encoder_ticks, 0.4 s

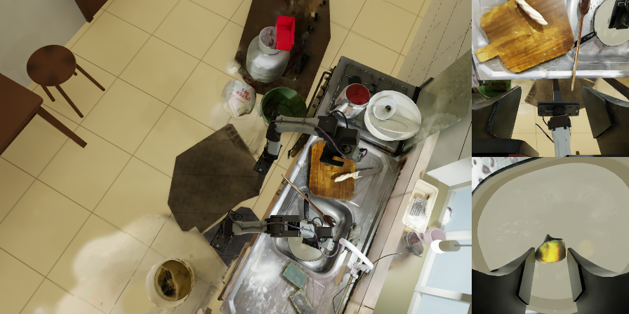R joints 28 141 85 -15 11 22, 411 -34 -87, 36 -2 -93, 7 -100 5, 44. L joints 11 85 111 -88 5 9, 270 271 355, 48 0 -88, 1 -100 0, 87. Camera 111 -330 1638, -16 28 -95, 87 49 0
2364,3656,3010,1877,2169,2294,44,2170,3011,3311,1046,2105,2149,87

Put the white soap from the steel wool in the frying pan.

2366,3661,3021,1905,2154,2290,37,2170,3011,3311,1046,2105,2149,87
